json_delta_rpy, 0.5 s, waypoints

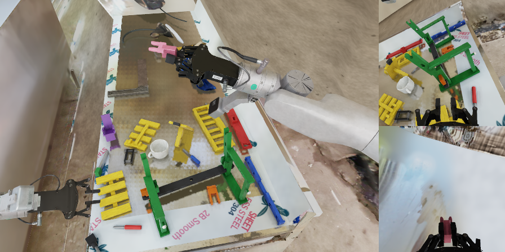R 548 39 441, 26 93 26, -92 32 -21, 11. L 430 264 140, 18 -90 -40, -92 0 -40, 18. Camera 121 71 694, 68 -10 -73, -15 -99 0

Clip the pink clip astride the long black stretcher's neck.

{"right": {"position": {"x": 51.3, "y": -105.5, "z": -58.2}, "rotation": {"roll": -34.4, "pitch": -15.8, "yaw": -0.9}, "grip": 0.00}, "left": {"position": {"x": -0.3, "y": -0.1, "z": 0.0}, "rotation": {"roll": 0.1, "pitch": 0.0, "yaw": 0.0}, "grip": 0.24}}
